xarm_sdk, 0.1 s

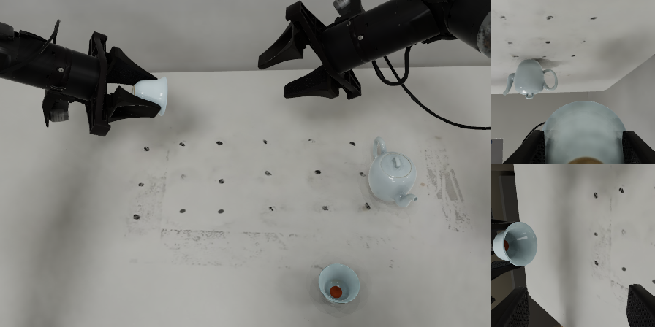R 452 -42 222, 12 81 -58, -3 -58 -81, 58. L 446 143 192, 18 -79 -59, 98 17 7, 45. Camera 9 5 636, 58 1 -81, -1 -100 -2
right.set_servo_cartesian([452.0, -41.7, 222.1, -125.5, -2.7, -6.4])
right.set_gripper_position(497)
left.set_servo_cartesian([446.1, 143.3, 192.1, 173.2, 53.9, 94.3])
left.set_gripper_position(384)

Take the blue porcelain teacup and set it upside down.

right.set_servo_cartesian([430.8, -109.6, 185.2, -147.5, -4.4, -4.6])
right.set_gripper_position(424)
left.set_servo_cartesian([439.4, 164.2, 150.3, 176.5, 33.7, 92.0])
left.set_gripper_position(242)
